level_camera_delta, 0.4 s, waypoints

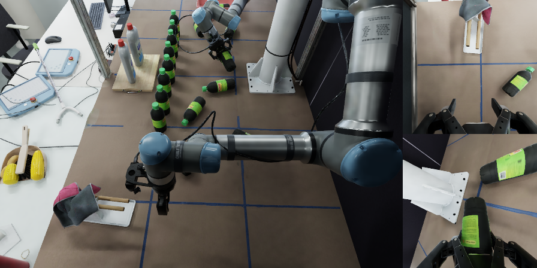R 147 917 1230, 53 84 -8, -83 51 -22, 66. L -118 779 294, -2 100 -2, 4 2 100, 88. Camera 993, 0 81 58, 100 0 0

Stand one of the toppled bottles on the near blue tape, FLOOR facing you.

R551403521560542481461
